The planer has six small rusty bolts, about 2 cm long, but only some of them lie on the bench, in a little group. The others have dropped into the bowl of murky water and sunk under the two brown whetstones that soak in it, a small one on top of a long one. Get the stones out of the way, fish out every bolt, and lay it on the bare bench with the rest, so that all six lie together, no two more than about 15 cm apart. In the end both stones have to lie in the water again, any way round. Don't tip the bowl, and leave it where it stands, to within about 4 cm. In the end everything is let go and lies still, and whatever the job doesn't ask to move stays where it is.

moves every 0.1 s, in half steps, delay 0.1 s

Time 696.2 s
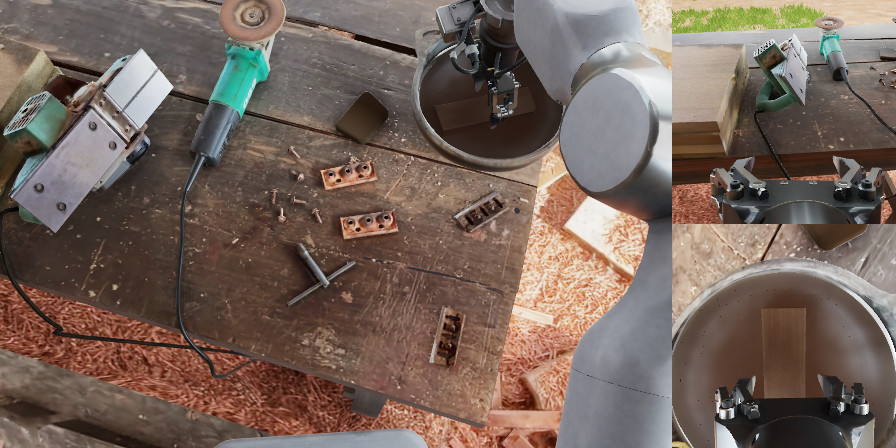C567 R557710393507600505476497597079e560601305 L379686294528560575594500465089e388649151

R501506494
R503504494
R503504494
R502504496
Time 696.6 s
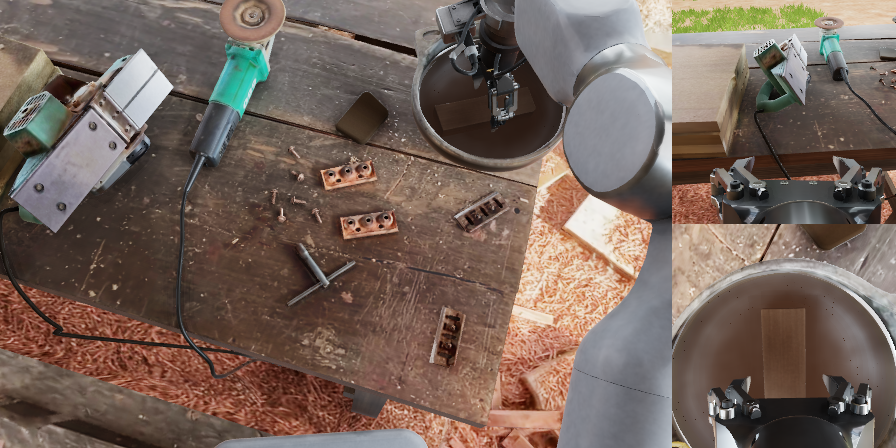C567 R557710393507600505476497597081e561601305 L379686294528560575594500465089e388649151

R502504496
R502504496
R503504494
R503504494
R502504496
R502504496
R502504496
R502504496
R502504496
R502504496
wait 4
R459460504500486500500e489482495
R379370505503458494500e468444480
R315292502507436489500e448410464
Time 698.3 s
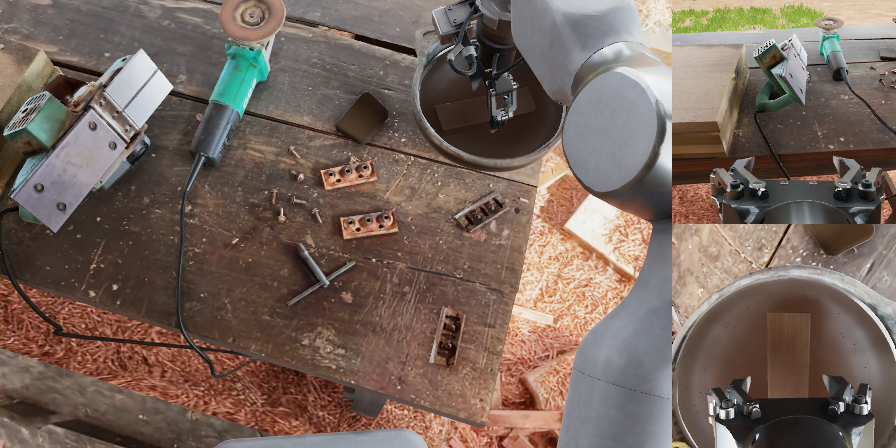C567 R549701391510599504464500593081e558597303 L379686294528560575594500465089e388649151

R339312498509446491500e454422465
R428414494505476494500e480464482
R489486495
R500502496
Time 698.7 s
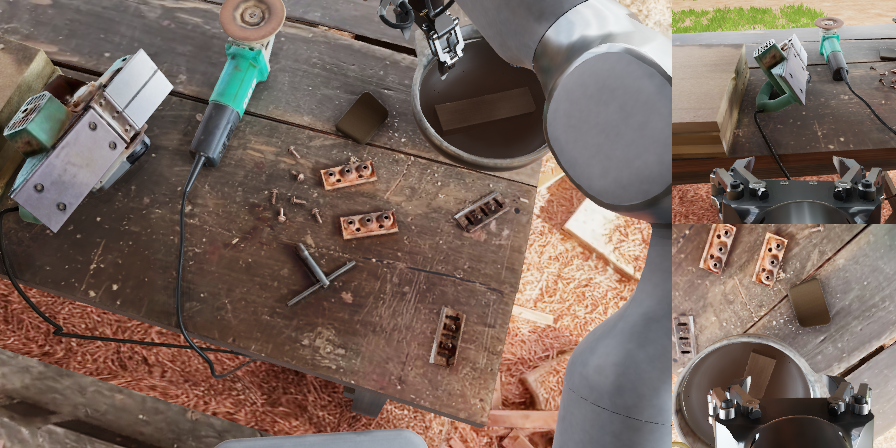C567 R529678391513599511443498582081e552587299 L379686294528560575594500465089e388649151

hold
hold
R477534506502488496500e493510507
R422612510507462491500e471536523
R360678491507438489500e452558535
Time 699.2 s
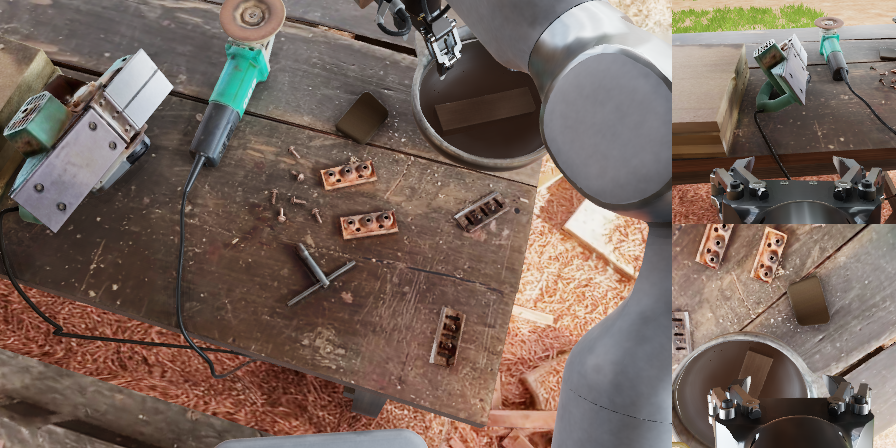C567 R523686394515597518435496576081e550590301 L379686294528560575594500465089e388649151

R365660467503444494500e457552529
R431576472498472500500e481524512
R489510495
R500494502
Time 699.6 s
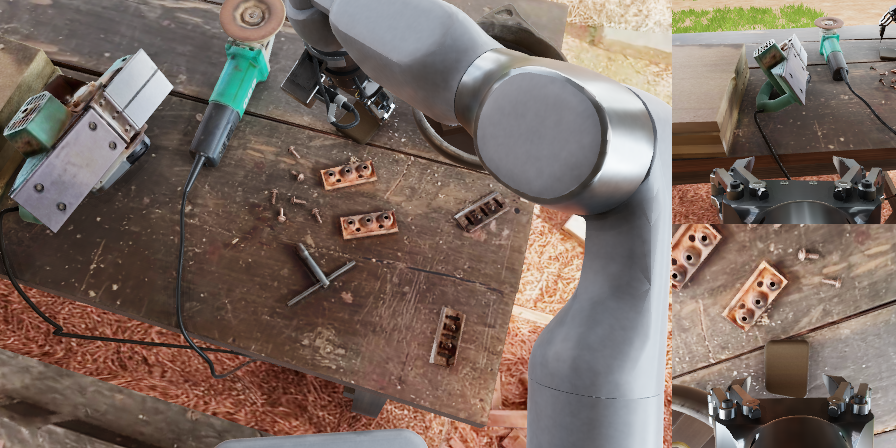C567 R506706389513597521418498557081e544597305 L379686294528560575594500465089e388649151

R498496502
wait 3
R500508502500502500500
R502518504
R502524504500504500500
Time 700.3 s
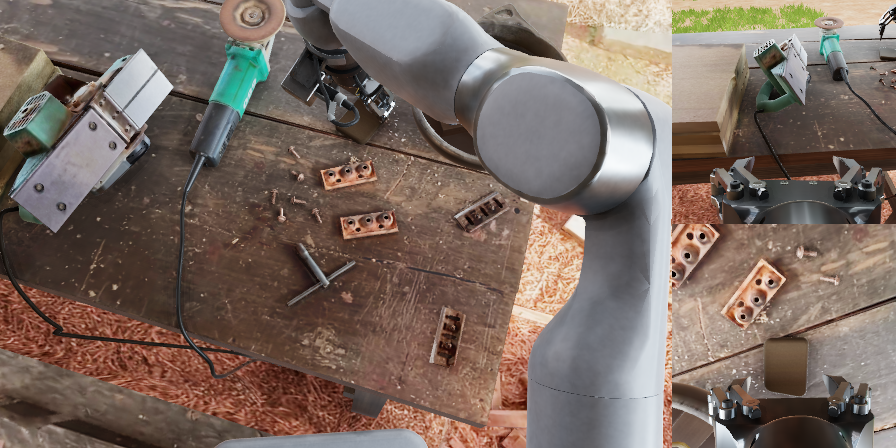C567 R506707390513597521418498558081e545598305 L379686294528560575594500465089e388649151

R504520504e519532512
R504518504500504500500e525536513
R498518502
R498512502
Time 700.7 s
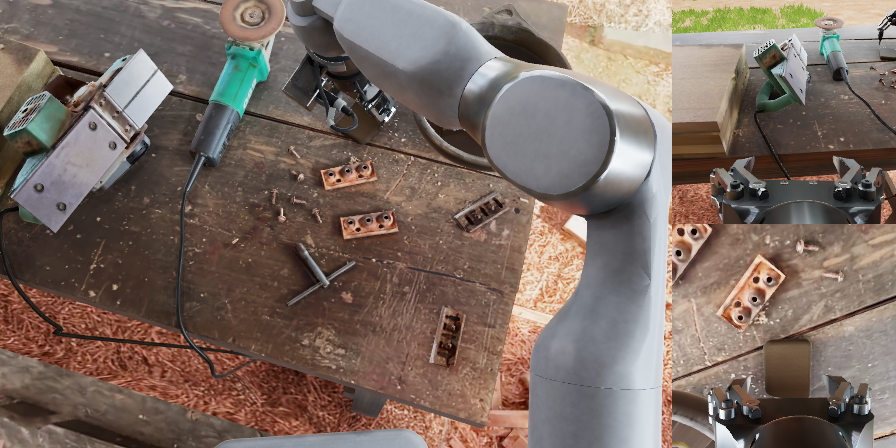C567 R507711391514597521420498560081e547603307 L379686294528560575594500465089e388649151

R500510504500502500500
R500512504e515526508
R500512502e519528508
R498512500500504502500
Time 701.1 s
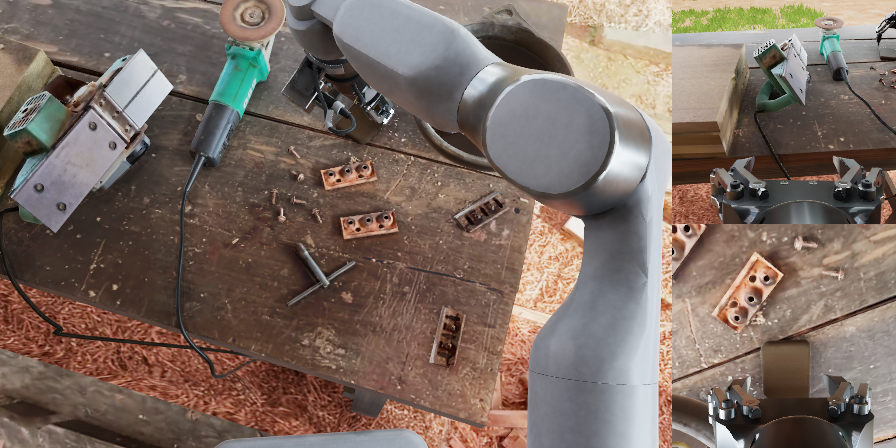C567 R507714391514597521420499560081e548606308 L379686294528560575594500465089e388649151

R500508502
R502508502
R500510502e510520505
R500510504e511522505
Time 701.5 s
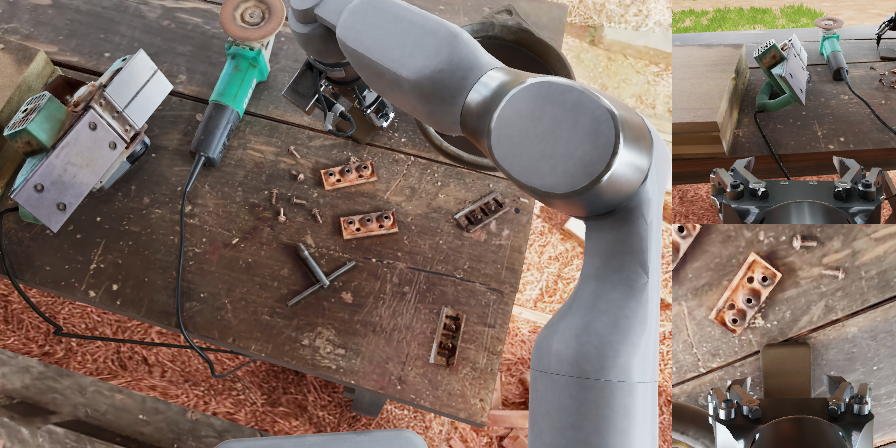C567 R507715392515597521421499561081e549609309 L379686294528560575594500465089e388649151

R500512500
R502508502
R502508502
R502510504
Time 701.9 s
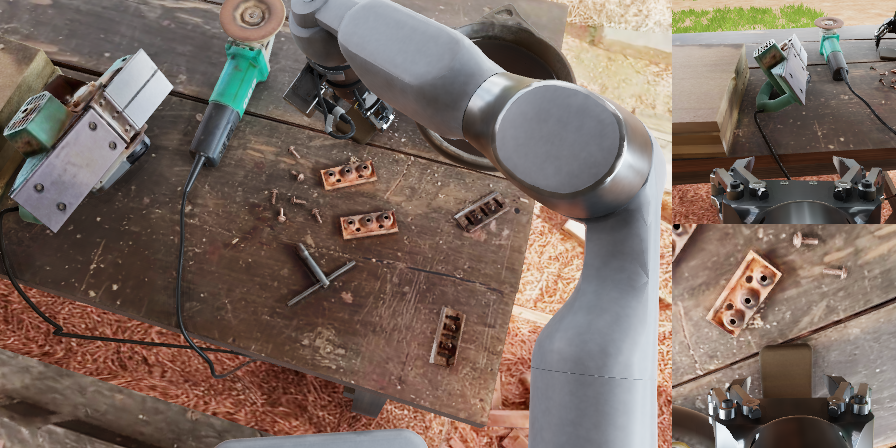C567 R507717392514597521421498561081e550612310 L379686294528560575594500465089e388649151

R502510504e510520503
R502506502e510518503
R498504498500502502464
R500500500500502500464
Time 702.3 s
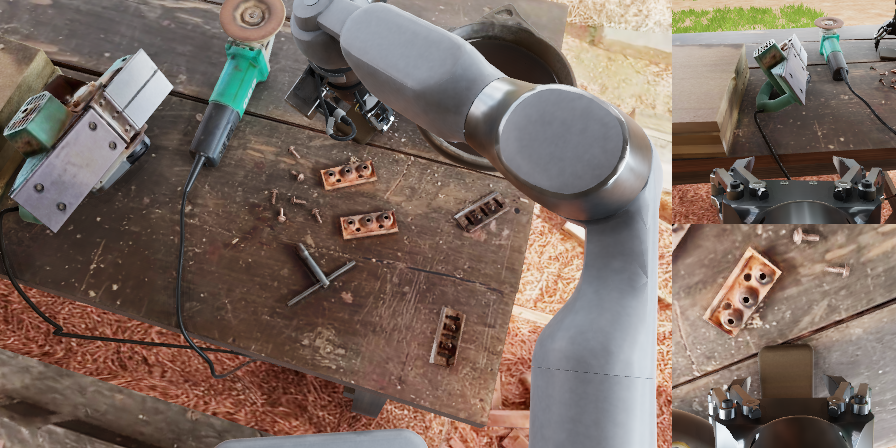C567 R508718392514597521421498562072e551614310 L379686294528560575594500465089e388649151

R500500500500500500474
R498500500500500500487
R498500500500500500487
R498500500500500500487
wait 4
R508448505e503468492
R523336509e507402469
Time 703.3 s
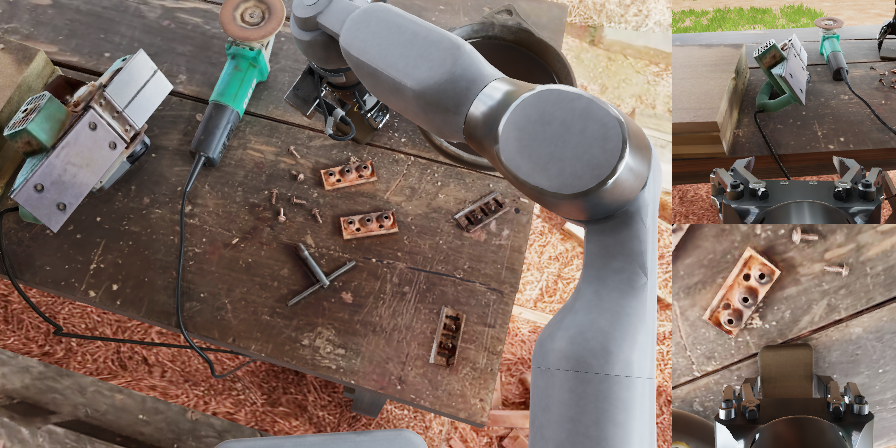C567 R508716391514597519421499562060e552608308 L379686294528560575594500465089e388649151

R539240510502498500490e512350443
R537266508506496501490e512372441
R524390505e509440469
R512482497
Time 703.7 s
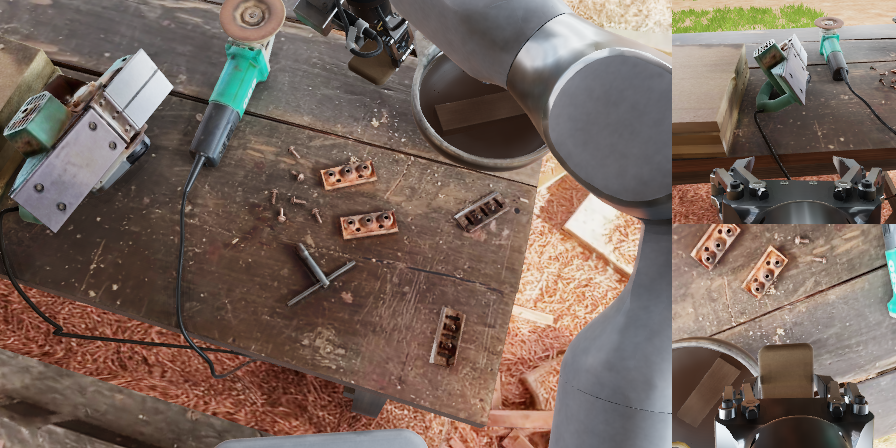C567 R513676393513597522420497560060e553591302 L379686294528560575594500465089e388649151

R505508494
hold
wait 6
R529512507e516504500
R595546518504500498490e557512496
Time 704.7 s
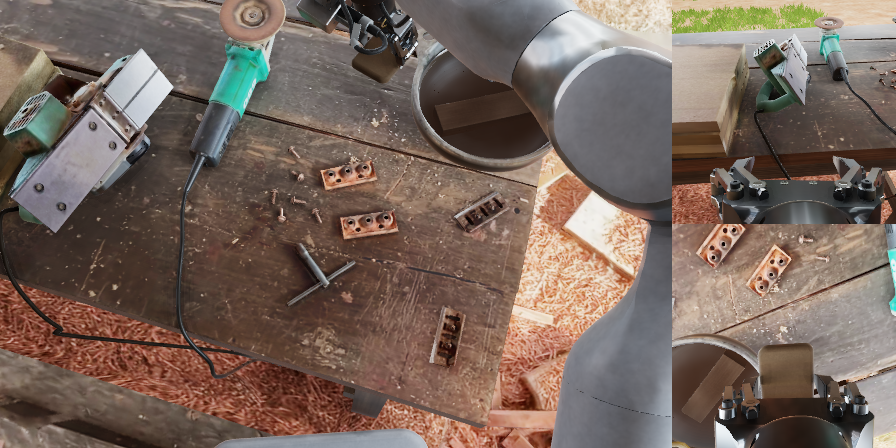C567 R514678392513597521420498559060e557591300 L379686294528560575594500465089e388649151

R669590519e602526491
R700626492e621536483
R675626467494498499490e609538478
R609590464494496501490e572526482
